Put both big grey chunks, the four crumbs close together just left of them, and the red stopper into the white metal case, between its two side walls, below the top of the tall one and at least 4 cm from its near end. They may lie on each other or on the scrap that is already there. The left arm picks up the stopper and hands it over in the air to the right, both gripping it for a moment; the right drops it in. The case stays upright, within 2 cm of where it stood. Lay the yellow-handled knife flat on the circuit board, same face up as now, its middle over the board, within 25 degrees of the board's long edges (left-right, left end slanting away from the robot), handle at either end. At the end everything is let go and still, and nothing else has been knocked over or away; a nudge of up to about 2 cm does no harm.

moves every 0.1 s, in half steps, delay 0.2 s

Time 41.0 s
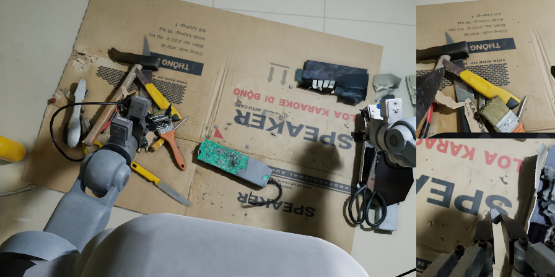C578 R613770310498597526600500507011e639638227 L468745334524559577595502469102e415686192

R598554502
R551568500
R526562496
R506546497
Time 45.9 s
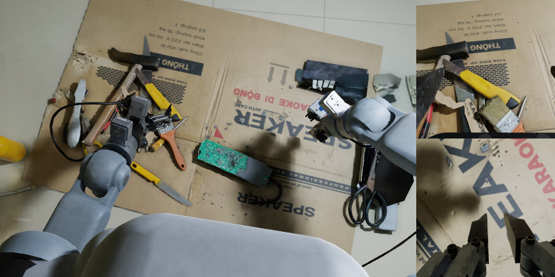C578 R574775314484598514564499577019e628642251 L468745334524559577595502469102e415686192

R422556508497480496500
R458554505499494496500
R478544500
R498524498
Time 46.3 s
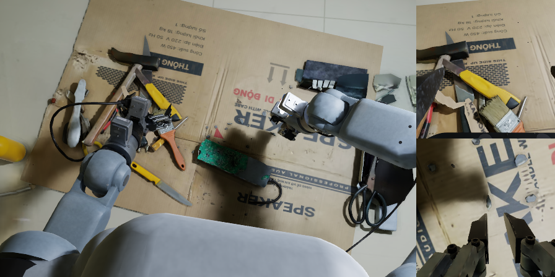C578 R558783316483598511549499587019e619646264 L468745334524559577595502469102e415686192

R500508500e492498511
Re495492509
R505500503
R503500504
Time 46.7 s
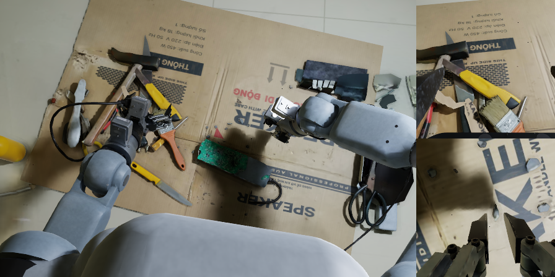C578 R556787316483598511549499587019e616649266 L468745334524559577595502469102e415686192

hold
hold
hold
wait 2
R500512498
